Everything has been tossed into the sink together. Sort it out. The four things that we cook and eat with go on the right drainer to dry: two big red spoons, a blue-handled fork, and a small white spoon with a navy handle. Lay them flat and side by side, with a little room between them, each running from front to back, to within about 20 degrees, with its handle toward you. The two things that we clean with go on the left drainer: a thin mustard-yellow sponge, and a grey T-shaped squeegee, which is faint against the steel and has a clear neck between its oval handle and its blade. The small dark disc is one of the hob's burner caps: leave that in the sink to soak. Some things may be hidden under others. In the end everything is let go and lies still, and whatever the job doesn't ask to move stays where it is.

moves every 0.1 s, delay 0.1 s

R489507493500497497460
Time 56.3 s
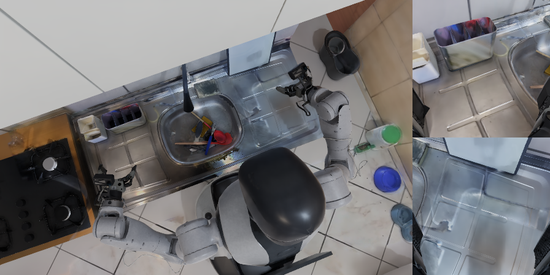C582 R579778356451560563580502560121e638789261 L406771264501528596600502499121e466792173

R478515486501495493460
R479513486501495494460e519487499
R478513485500495494460e524481502
R478518484500494490460
R472520480501492490464
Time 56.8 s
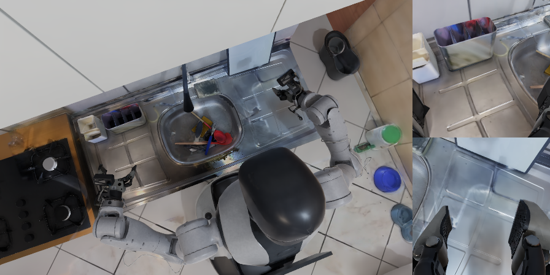C582 R570784351453564561575494566056e643785261 L406771264501528596600502499121e466792173

R480512487501494494480e510487508
R480512486500494494492e511484512
R478515484501493491500
R472517480501491490500
R480511486500494494500
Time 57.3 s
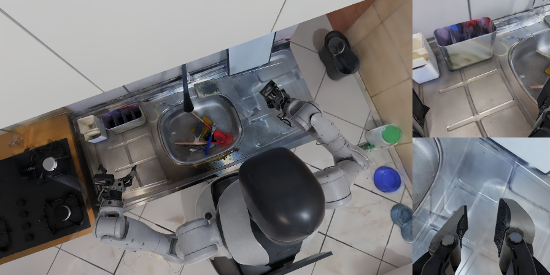C582 R559792343456570556565482574029e646780266 L406771264501528596600502499121e466792173

R480511486500493494500e500491516
R477514483501492492500e498490519
R475517481501490490500
R473517480501489490500
R472517479500488490500
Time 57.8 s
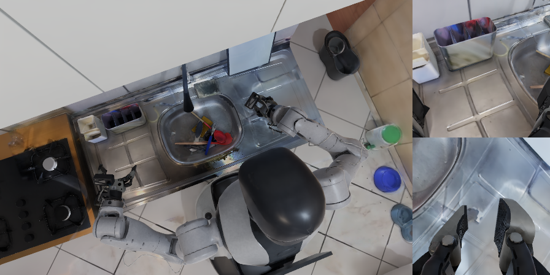C582 R548800334459576551551473582029e642779274 L406771264501528596600502499121e466792173

R475515481500490492500e485498519
R475514481500489492500e486495521
R477516481501488490500
R480513484500489492500
R479514482499488492500
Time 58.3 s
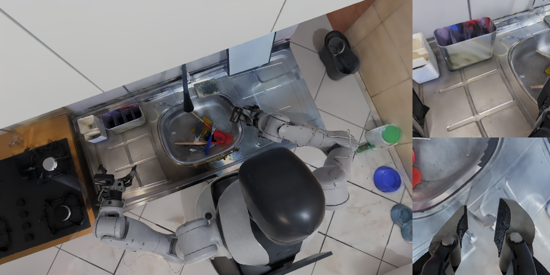C582 R536808324463582543530466589029e634780282 L406771264501528596600502499121e466792173

R477516480500487490500e479495520
R481512484500490493500e485490520
R483511486500489493500
R480515482499486491500
R483512483499489493500
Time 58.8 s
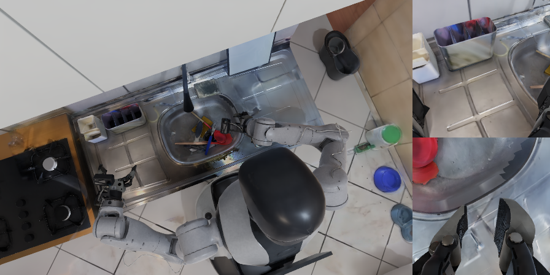C582 R527815316467588535506464593029e625779289 L406771264501528596600502499121e466792173

R482511484499489494500e482488518
R480515482499485491500e477485521
R478517481499482490500
R478516481499481490500
R479516481498482491500e471488515
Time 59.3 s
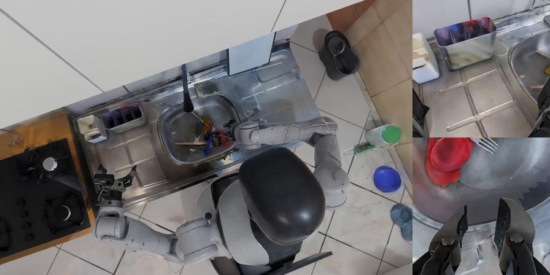C582 R518823306473593525476468592029e613776296 L406771264501528596600502499121e466792173

R478515482497482492500e471483517
R480514486498481492500
R481514486498481492500
R482514485497481493500
R482514485496481494500e471480511
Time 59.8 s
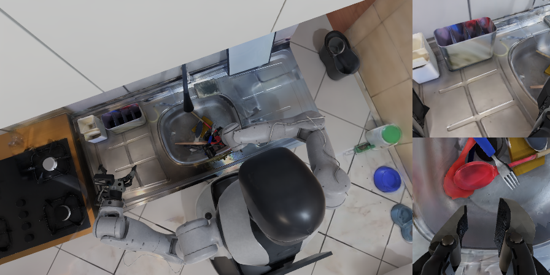C582 R509831297481597512443479580029e599771301 L406771264501528596600502499121e466792173

R483514486496481494500e471476512
R484512492498481494500
R484512490497481495500
R485512489496482496500e472484502
R491507493497489497500e480481505
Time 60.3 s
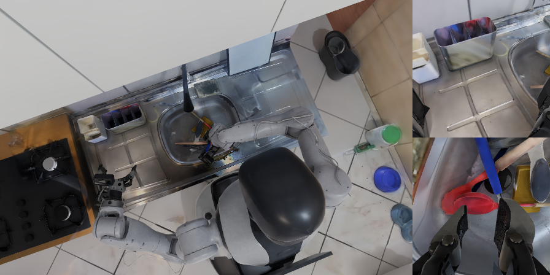C582 R500838290488599499418491557029e586765303 L406771264501528596600502499121e466792173

R493505499499490497500
R492507496498488498500
R492508494497489498500
R495505495498493498500e486486501
R496505497498494499500e487483503
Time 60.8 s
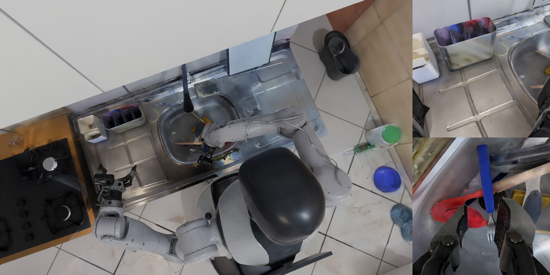C582 R497841287492599491409496541029e578761303 L406771264501528596600502499121e466792173

R496503501500494499500
R497504500500494499500
R496504497498494499500
R497504497498494499500e487486500
R496504497498494499500e485482500
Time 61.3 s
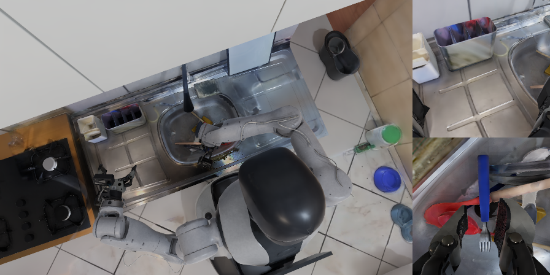C582 R495843285495599487405499532029e573757303 L406771264501528596600502499121e466792173

R498501503501496499500
R500500502
hold
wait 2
R504506509
R506512517501500500500
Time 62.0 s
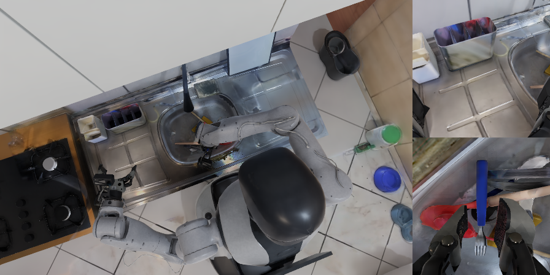C582 R494844285496599486404499527029e570753303 L406771264501528596600502499121e466792173

R509517525
R511519525501501499500e499495501
R510519524
R506518521
R504518511501501499500
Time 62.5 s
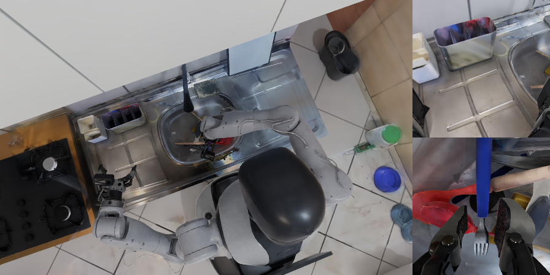C582 R497852296496599488404499528029e570752303 L406771264501528596600502499121e466792173

R504517505e489496496
R501513501e487491497
R500509505
R500505503501500500471
R500503500500500501471
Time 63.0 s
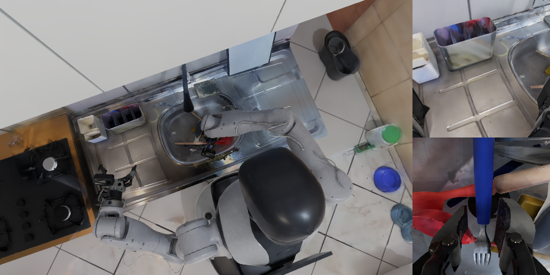C582 R498858298497599488404500528023e567752301 L406771264501528596600502499121e466792173

R499501500500500501483
R500501500500500500488e498497500
R500501500500500500488
R500501500500500500488
R501492501
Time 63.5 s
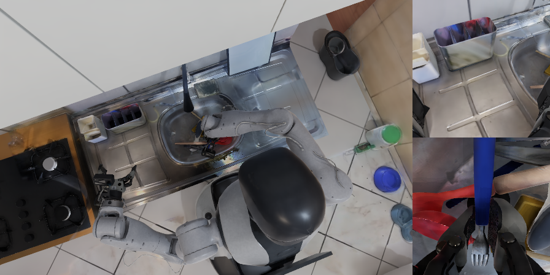C582 R498859298496599489404500528013e567751302 L406771264501528596600502499121e466792173

R502483501
R508470505500499500490
R514462508500498500490e510457513
R523457514500496500490e516448514
R530455520501495500490
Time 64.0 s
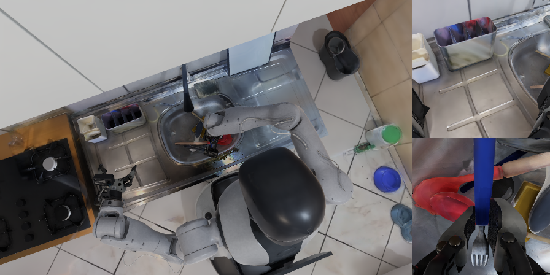C582 R502847299497599487403500526013e571741306 L406771264501528596600502499121e466792173

R534457521500496499490
R534461519500496499490
R519476511e516472502
R507490504e503483499
R502498500
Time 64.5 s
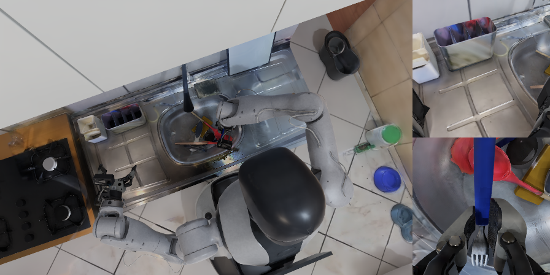C582 R515831306498599487402501520013e582725310 L406771264501528596600502499121e466792173

R500500499
hold
hold
hold
hold
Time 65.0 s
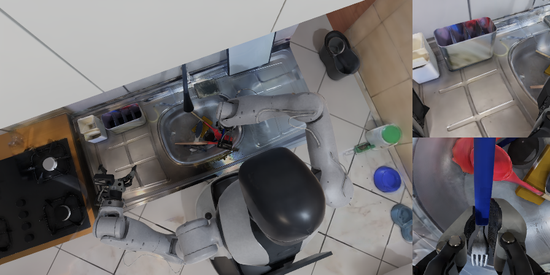C582 R515831306498599487402501520013e582723310 L406771264501528596600502499121e466792173

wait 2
R514501506500495500490
R528502512500491500490
R526502510499494500490
R527501510499494499490e509484499
R531501512500491499490e507478497
R537500519502490499490
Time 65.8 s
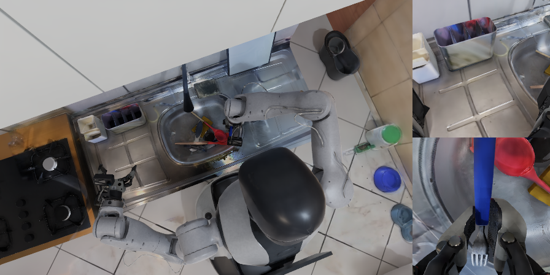C582 R525832310499599486400500507013e588721311 L406771264501528596600502499121e466792173

R524500511500494500490
R524499510500495500490
R529498512500492500490e504480495
R536498517500491499490e505478495
R526498514501493498490
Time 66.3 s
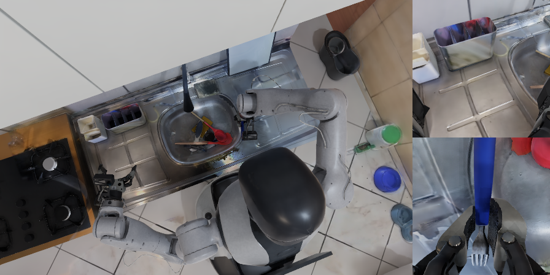C582 R539832317500599486400499492013e593713310 L406771264501528596600502499121e466792173

R524499511500494499490
R529499512499492500490
R536499517500492500490
R522499510500495500490
R522502509500495500490
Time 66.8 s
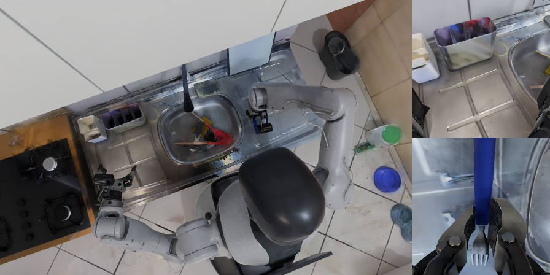C582 R553831324503599486402500478013e598709308 L406771264501528596600502499121e466792173

R527506512499491500490
R525506510500495499490
R517508508500497499490
R514512506500495500490
R513513505500496500490
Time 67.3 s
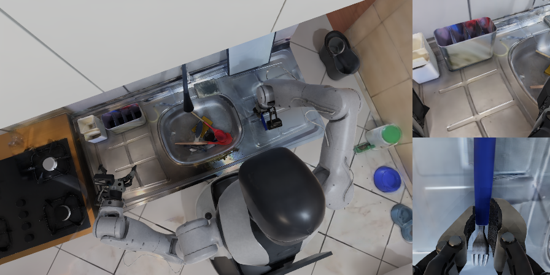C582 R562834328504599486405500468013e601709309 L406771264501528596600502499121e466792173

R508512502
R503507501500499500516
R502503500500499500516
R501501500500500500513
hold
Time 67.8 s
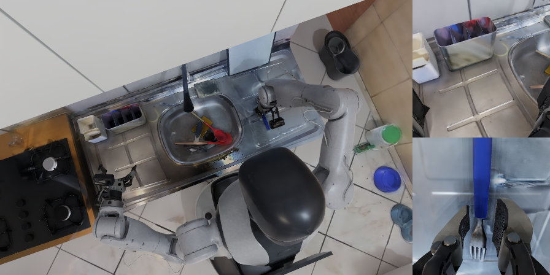C582 R565837329505599486406499465026e601711309 L406771264501528596600502499121e466792173

hold
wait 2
R499486500
R498472500
R493462499
R490459497
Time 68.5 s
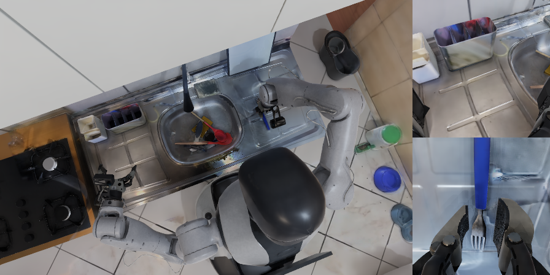C582 R565830329505599486406500465027e602707308 L406771264501528596600502499121e466792173

R492474498
R496490500
R500499498
hold
hold
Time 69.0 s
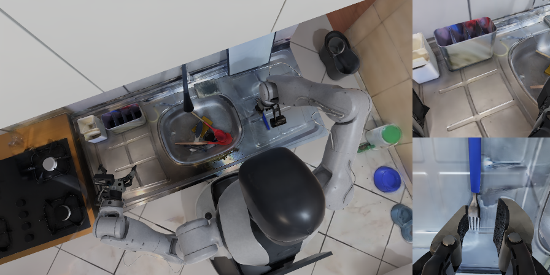C582 R563822328504599486406499465027e602702306 L406771264501528596600502499121e466792173

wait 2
R485505500500499500500
R471511500500498501500
R474510500
R475511501500498502500
R469512502501498503500
R463514500501497503500
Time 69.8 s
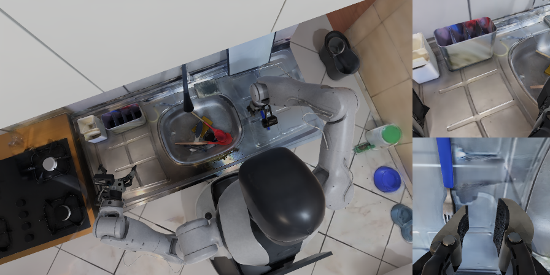C582 R551826328503599486407498463027e595706307 L406771264501528596600502499121e466792173

R475510499500498502500
R475511499501497503500
R470513500501495504500
R463515498501494505500
R474511499501496504500
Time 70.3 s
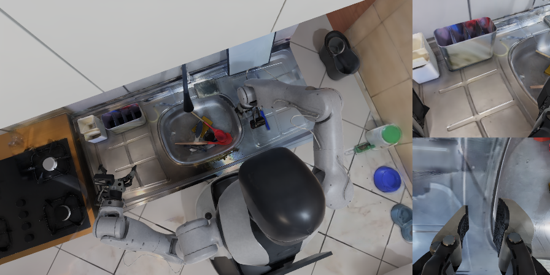C582 R537832328499599488410494458027e587713309 L406771264501528596600502499121e466792173

R474511497501493506500
R469514497503490509500
R468515495503490509500
R469515493503489510500
R466515494504488511500e495518502
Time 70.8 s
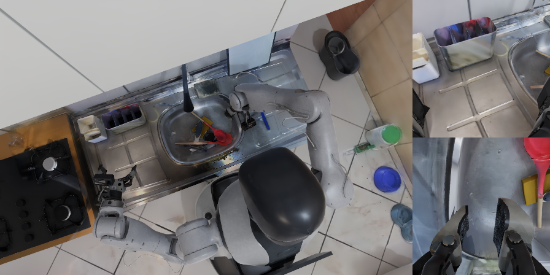C582 R523838327488599491418485445027e581719309 L406771264501528596600502499121e466792173

R477511494503491508500
R475510494502493507500
R469511495503492508500
R465512494503491508500
R477509495502494505500
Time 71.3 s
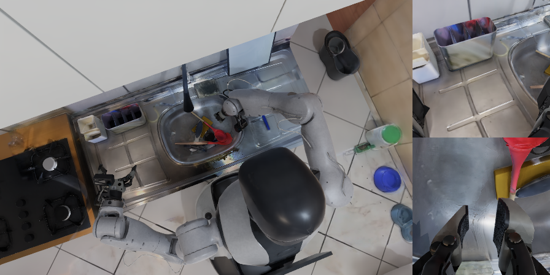C582 R508844324475597494431478431027e577726309 L406771264501528596600502499121e466792173

R481506497502496503500
R481506498502497503500
R480505498501497503500
R485504498501498502500
R487503499501498502500
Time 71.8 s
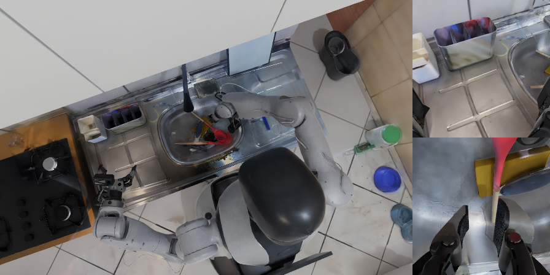C582 R499847323470595495436477427027e572731307 L406771264501528596600502499121e466792173

R489503498
R491502499500498502500
R492502499
R493502499501499501500
R493502498
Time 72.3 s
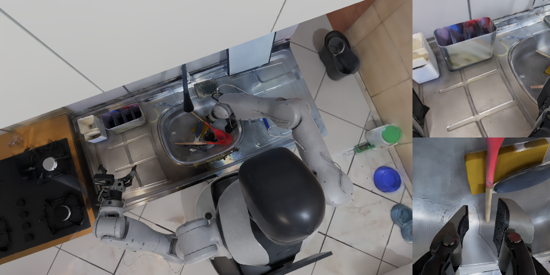C582 R495848323469595496438476425027e570733306 L406771264501528596600502499121e466792173

R493502499501499502500
R496501501
R498500500
hold
hold
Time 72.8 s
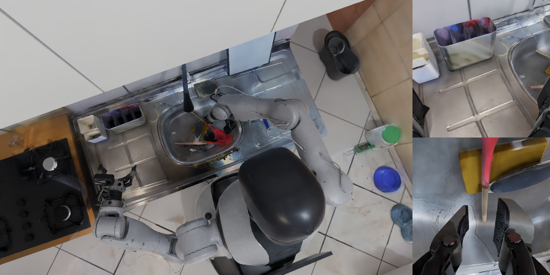C582 R494849323468595497439476424027e568735305 L406771264501528596600502499121e466792173

hold
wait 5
R497512498498500498500
R494524495496501497500
R494528492497501497500
R496526492
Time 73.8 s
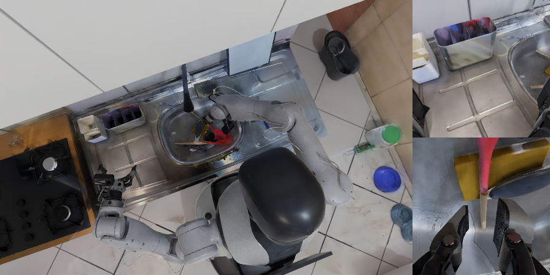C582 R492854322469595494438475426027e566740304 L406771264501528596600502499121e466792173

R497519495
R499515496
R500508498499499499473
R500504498499499499473
R500501500500500500483
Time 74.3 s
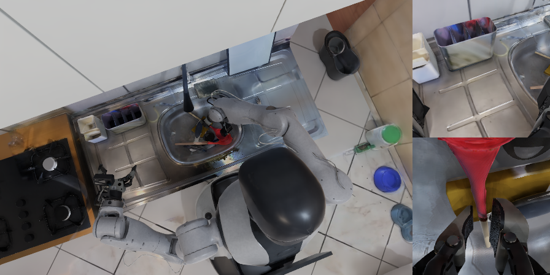C582 R491861320470595493438475426016e563747301 L406771264501528596600502499121e466792173

R501501499500500500486
R501501499500500500486
R501500499500500499486
R501492499
R502484499
